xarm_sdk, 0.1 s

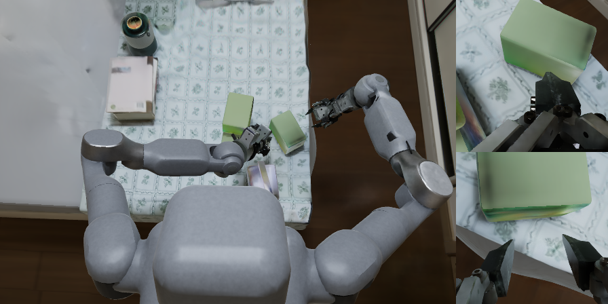R 543 -289 108, 3 42 -91, 83 50 25, 50. L 452 -137 135, 50 -50 -71, -63 -77 10, 0. Camera 19 -7 1353, 29 2 -96, 5 -100 0
right.set_servo_cartesian([543.3, -289.0, 108.2, 164.4, -19.5, 126.2])
right.set_gripper_position(480)
left.set_servo_cartesian([452.3, -136.7, 134.9, 171.6, -44.2, -33.3])
left.set_gripper_position(0)

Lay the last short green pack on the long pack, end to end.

right.set_servo_cartesian([543.3, -288.7, 108.3, 164.3, -19.5, 126.3])
left.set_servo_cartesian([451.8, -134.8, 121.9, 171.7, -43.9, -32.9])
